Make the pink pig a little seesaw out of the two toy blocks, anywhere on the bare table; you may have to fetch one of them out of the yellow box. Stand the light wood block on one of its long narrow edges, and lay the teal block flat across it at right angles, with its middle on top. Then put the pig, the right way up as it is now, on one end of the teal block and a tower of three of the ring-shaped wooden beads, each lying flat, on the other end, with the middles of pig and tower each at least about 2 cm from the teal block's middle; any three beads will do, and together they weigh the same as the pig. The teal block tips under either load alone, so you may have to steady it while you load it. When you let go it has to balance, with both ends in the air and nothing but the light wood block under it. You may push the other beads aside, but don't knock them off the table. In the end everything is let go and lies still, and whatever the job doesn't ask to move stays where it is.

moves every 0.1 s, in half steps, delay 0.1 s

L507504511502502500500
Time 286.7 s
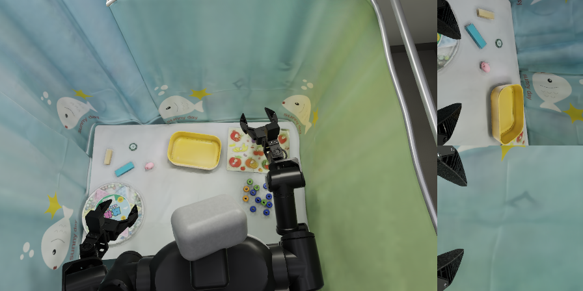C570 R528772392475524594597501526093e556771248 L401779298517559579598499479093e418738169

L516506522504506500500
L531514544508512499500e444500516
L541522563510514499500e424506528
L554536574508522501500
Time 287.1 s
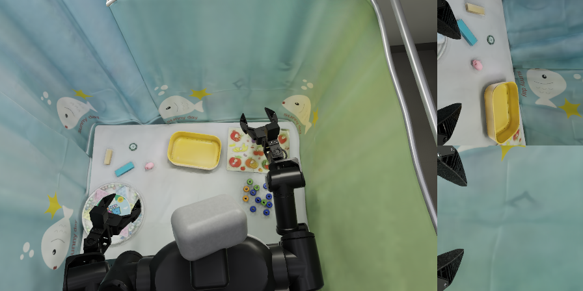C570 R528772392475524594597501526093e556771248 L405780305521555581597501474093e412739173

L558536589510526503500
L555540601509530507500
L551544604509534511500
L535548604504536519500
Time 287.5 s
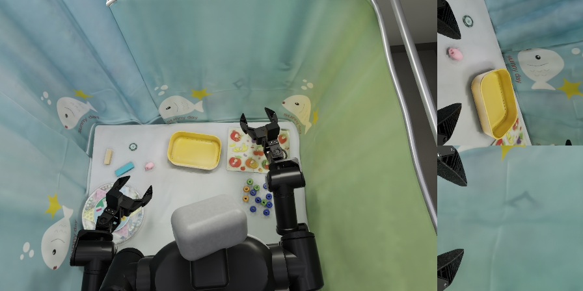C570 R528772392475524594597501526093e556771248 L415788324534551579590508457093e395746188

L521554601497538524500
L497552594492540531500
L478554588488540539500
L451554577483540546500
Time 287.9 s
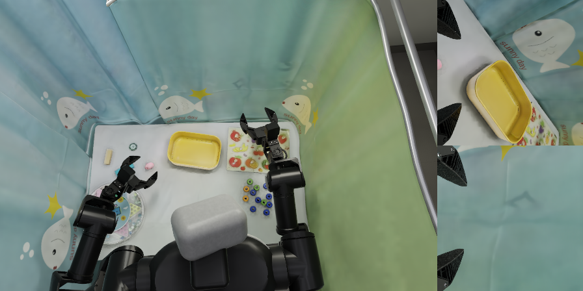C570 R528772392475524594597501526093e556771248 L417799343544561566571521433093e378748216

L434554569478540552500
L411552556473538557500
L400550545471536561500
L386546533469532565500
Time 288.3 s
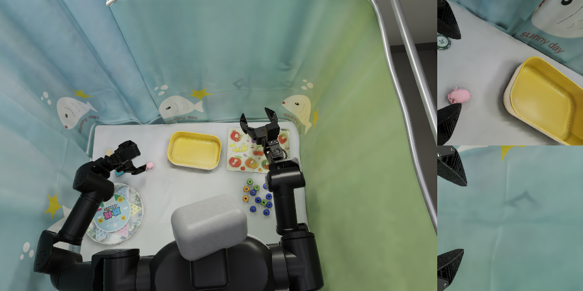C570 R528772392475524594597501526093e556771248 L402810355531586541538529412093e370740245

L383544523466530567500
L384540513469528563500
L384536507469526559500
L394532498472520553500
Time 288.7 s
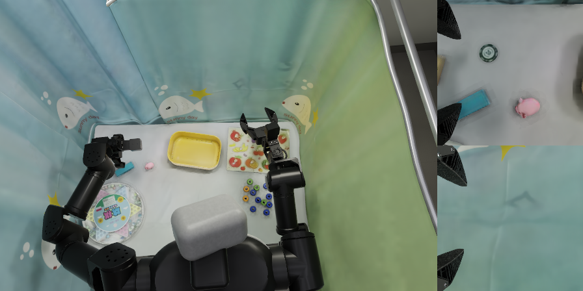C570 R528772392475524594597501526093e556771248 L377819359492598517504517402093e375736264

L410524496477516546500
L438518495485512530500
L458512495490506519500
L478506498495502509500
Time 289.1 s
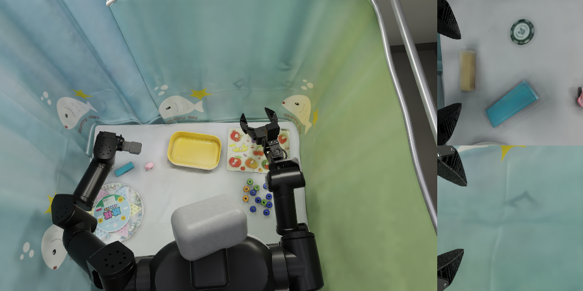C570 R528772392475524594597501526093e556771248 L361823358466594505491502400093e380735272

L494502499
hold
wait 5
L492506501
L483510504
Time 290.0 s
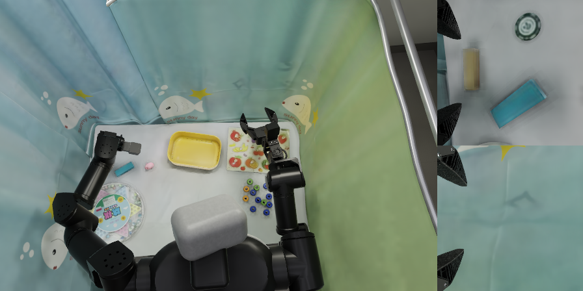C570 R528772392475524594597501526093e556771248 L359824358463593504490500401093e381735274

L475528507
L473542509500496500500
L482542502
L490532501
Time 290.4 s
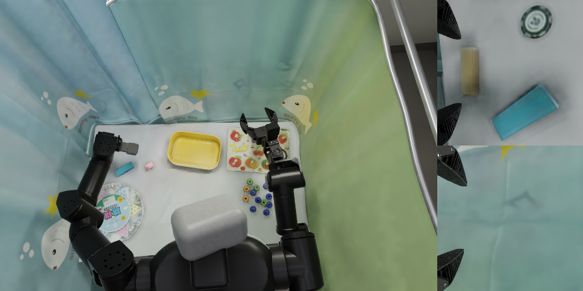C570 R528772392475524594597501526093e556771248 L354830359463593503491500400093e385736277

L494524499
L494522499
L496516502
L498510500
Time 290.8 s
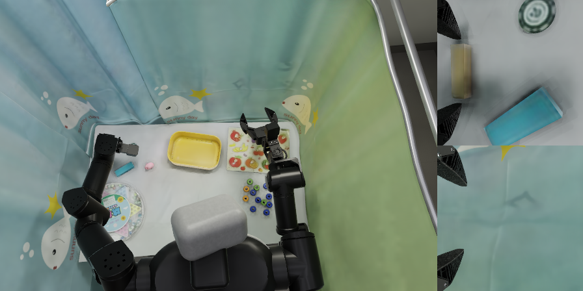C570 R528772392475524594597501526093e556771248 L353835359463593503491500400093e389738280

L500504502500500502476
L500502500500502502476
L502500502500500500481
L499506494500500498490
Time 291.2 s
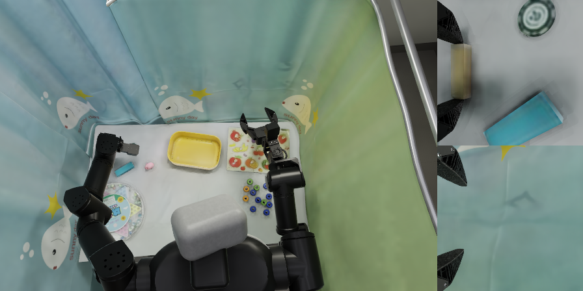C570 R528772392475524594597501526093e556771248 L353835361462593504491500400079e390738281

L499508492500500500491
L499508492498500500491
L499508492498500500491
L499508492
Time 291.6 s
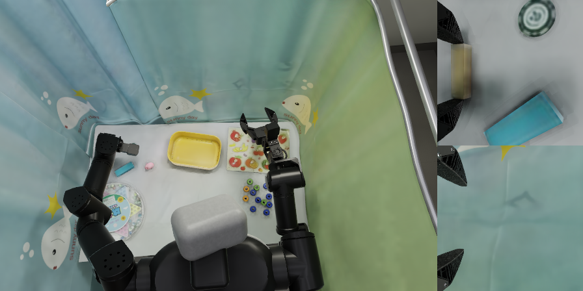C570 R528772392475524594597501526093e556771248 L353835361463593504491501400078e390738281

L499508492
L499508492
L499496492
L499486492
L502470496
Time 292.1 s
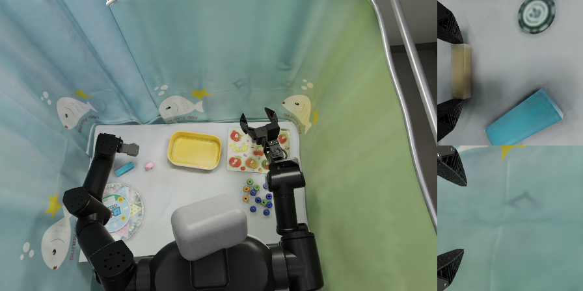C570 R528772392475524594597501526093e556771248 L353835359462593503491499400078e388737280

L510458499500500496490
L535468490501500488490
L557482480500500482490
L586494465499502472490
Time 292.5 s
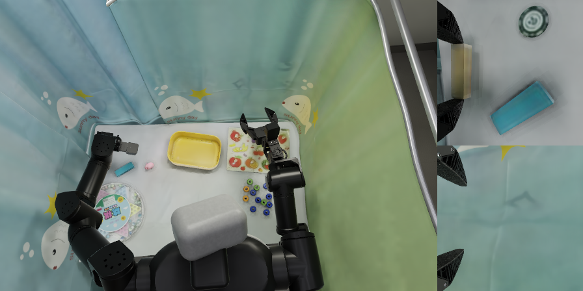C570 R528772392475524594597501526093e556771248 L357828357467594502491499400078e383736275

L605496459500502466490
L620498451500502460490
L633498446501500456490
L637498443499498452490
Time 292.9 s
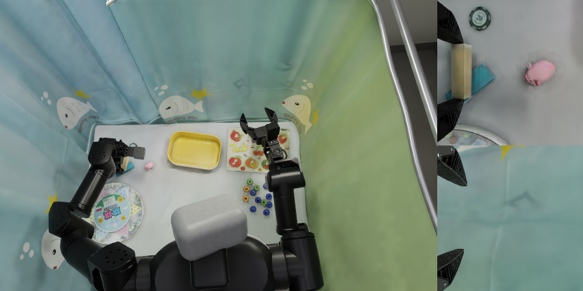C570 R528772392475524594597501526093e556771248 L381828348494600502491501400078e377738265

L641498443500498448490
L637498447502494448490
L633500446502492446490
L624502450502488446490
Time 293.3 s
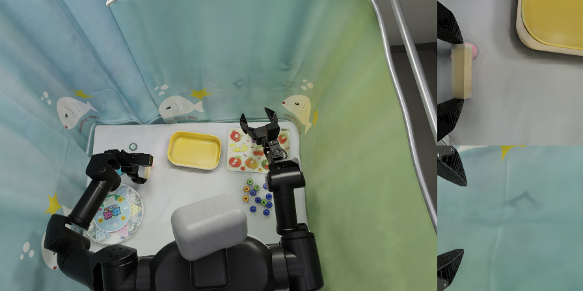C570 R528772392475524594597501526093e556771248 L411828337533595502495504400078e374741254

L614502454502486448490
L605502459504484448490
L597504465504482450490
L576508470501480454490
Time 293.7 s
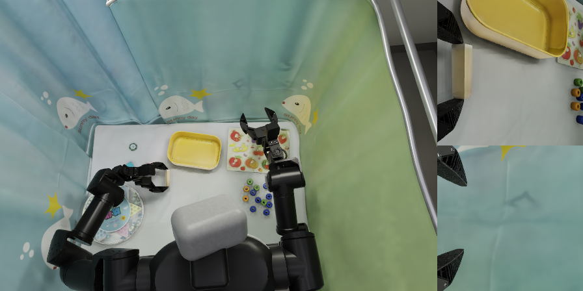C570 R528772392475524594597501526093e556771248 L436828329566575510507507401078e376747244

L565506477501480456490
L550508483500478462490
L542508487500478466490
L529506491499482472490
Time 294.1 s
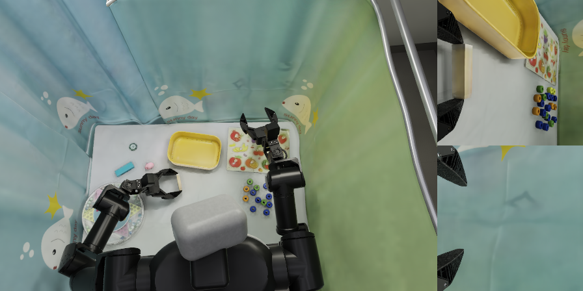C570 R528772392475524594597501526093e556771248 L449828325583551522523504403078e382754236

L523506494500484478490
L512502499502488484490
L506502499499492490490
L500502502498496496490
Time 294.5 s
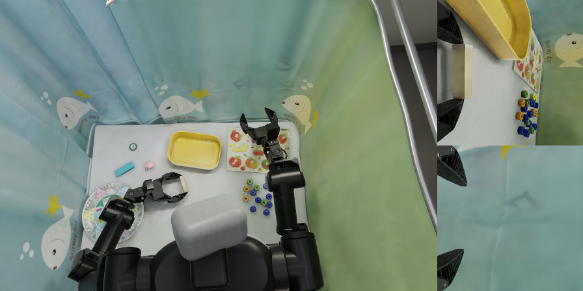C570 R528772392475524594597501526093e556771248 L454829323587538530532500405078e387759232

hold
hold
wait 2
L496502504
L491506505
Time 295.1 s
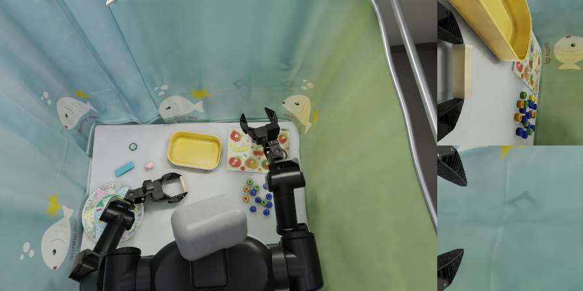C570 R528772392475524594597501526093e556771248 L454829323588538531533499406078e388759232

L492510503
L496512502
L500512500
L500512500
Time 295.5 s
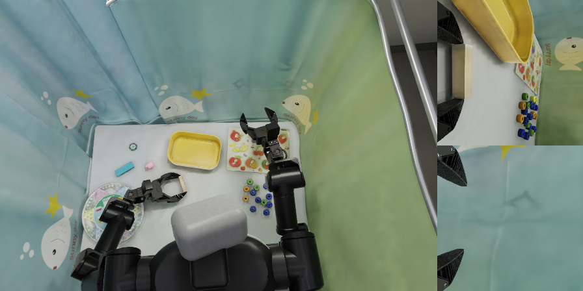C570 R528772392475524594597501526093e556771248 L453831324587537531534499406078e389760233

L502508498
L502504498
hold
hold
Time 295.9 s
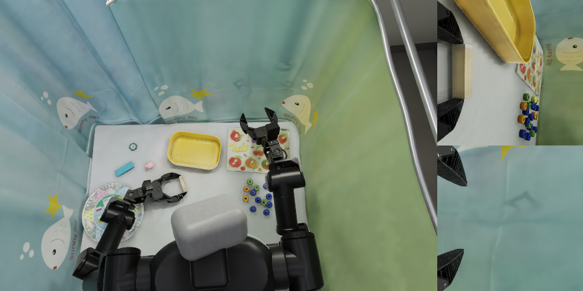C570 R528772392475524594597501526093e556771248 L453832324587537531534499406078e390761234

L500500498500500500515
L500500500500500500515
L500500500500500500512
L500500500500500500506
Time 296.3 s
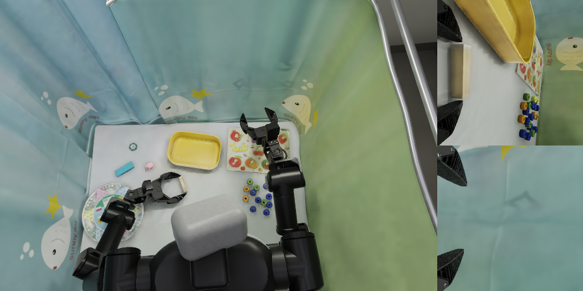C570 R528772392475524594597501526093e556771248 L453832324587537531534499406088e390761234

hold
hold
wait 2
L494490497
L489480495
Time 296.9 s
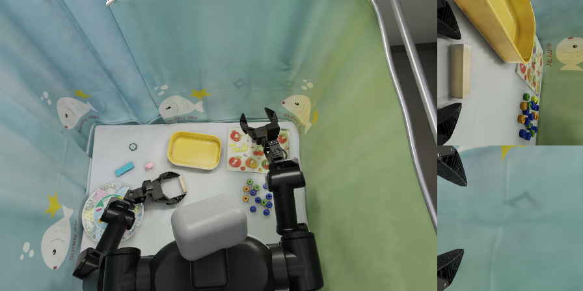C570 R528772392475524594597501526093e556771248 L453832324588537531533499406092e389760233

L474468495
L466460496500500502500
L447466504497498510500
L432472513494496517500
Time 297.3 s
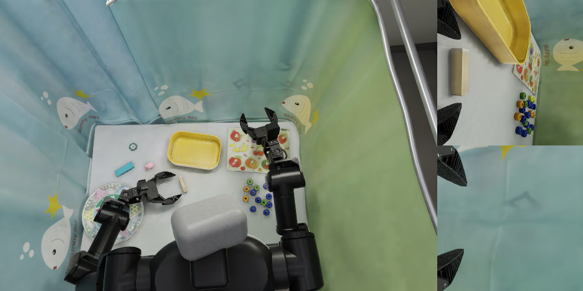C570 R528772392475524594597501526093e556771248 L447826323587539531534499406092e384756230

L411478522489492525489
L398480529489492529489
L381480535486492533484
L371478540484490536488
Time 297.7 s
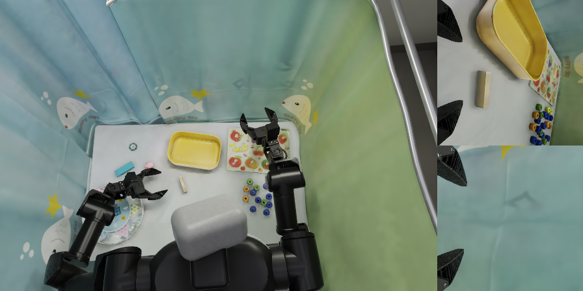C570 R528772392475524594597501526093e556771248 L428823327576557530539496408084e374747230

L366476545486490539485
L366480545486490539489
L373484542486490537486
L377490539486490535490
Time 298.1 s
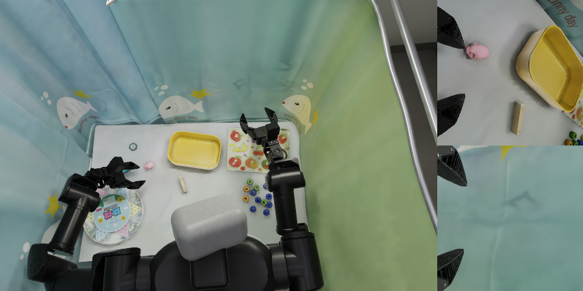C570 R528772392475524594597501526093e556771248 L401820335555579527547497412067e367738237

L394496532487492531489
L408496530489492525492
L437496523492494517493
L460498516495496511500
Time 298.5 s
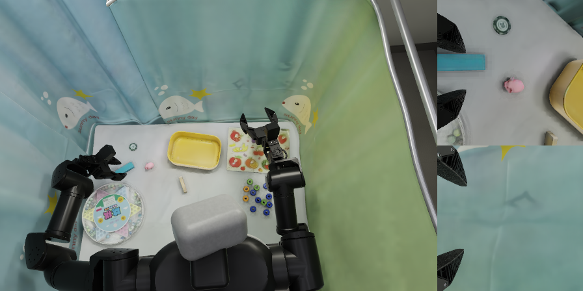C570 R528772392475524594597501526093e556771248 L379820341535591521552500415055e367735245

L483500508
L496502502
hold
hold
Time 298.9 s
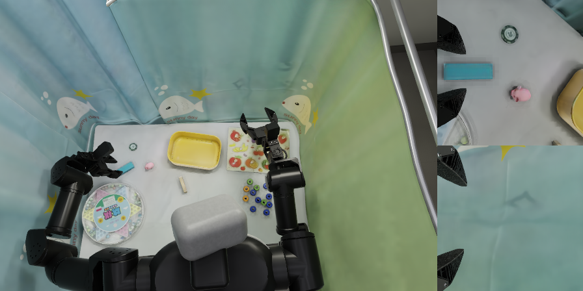C570 R528772392475524594597501526093e556771248 L376820342532593520553500415053e368735248

hold
L502512500
L504524502
L508542505
L509552507
L510544503
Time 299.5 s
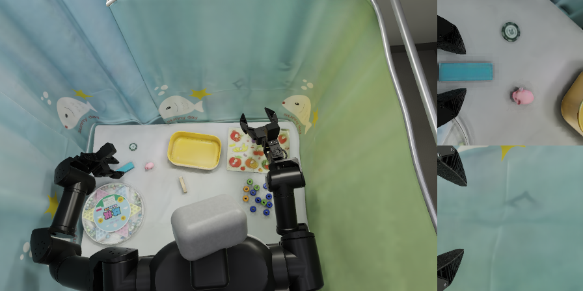C570 R528772392475524594597501526093e556771248 L377826343532593520553500415053e370737249

L506530503
L502516504
L502512502
L502506502500500500469
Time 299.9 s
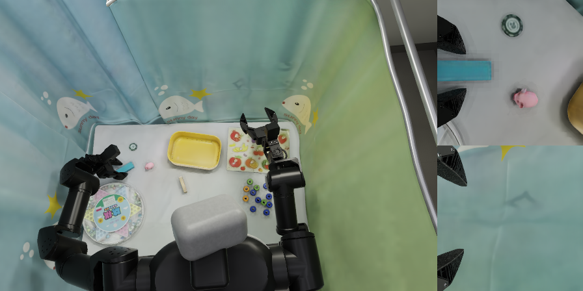C570 R528772392475524594597501526093e556771248 L378832343532593520553500415053e372741251

L500502500500498500469
L500500500500500500477
L500498502500500500491
L500498500500500500492
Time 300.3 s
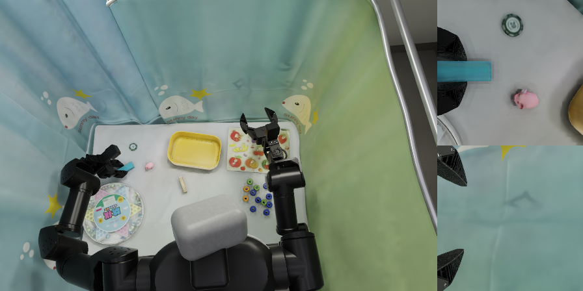C570 R528772392475524594597501526093e556771248 L378832343532593520554500416031e372741251

L500500500500500500492
hold
L500488500
L500476500
L504462500
L508456499
L531464491502504498490
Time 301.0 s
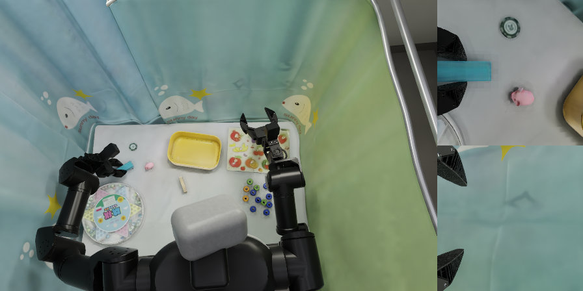C570 R528772392475524594597501526093e556771248 L379827343532593520554500416031e371739250

L552474484502506500490
L579484475500508500490
L598484471500510498490
L615486465500512498490
